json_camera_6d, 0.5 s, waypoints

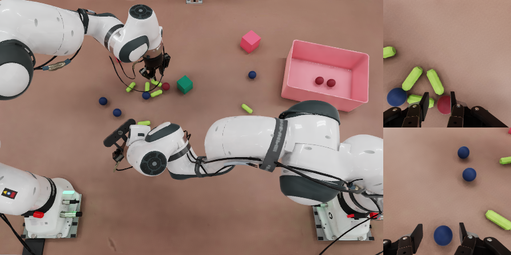R -255 59 1012, -44 -12 89, 70 -67 26, 58. L -142 -219 1118, 2 36 93, 78 -59 21, 35. Camera 1032, 0 -36 -93
{"right": {"position": [-0.255, 0.059, 1.012], "rotation": [-0.564, -0.736, -0.374, 0.699, -0.667, 0.259], "gripper": 0.058}, "left": {"position": [-0.142, -0.219, 1.118], "rotation": [-0.620, -0.727, 0.294, 0.784, -0.586, 0.205], "gripper": 0.035}}

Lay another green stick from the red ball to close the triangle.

{"right": {"position": [-0.255, 0.059, 1.013], "rotation": [-0.564, -0.736, -0.374, 0.699, -0.667, 0.259], "gripper": 0.058}, "left": {"position": [-0.153, -0.204, 1.103], "rotation": [-0.216, -0.910, 0.354, 0.976, -0.202, 0.074], "gripper": 0.035}}
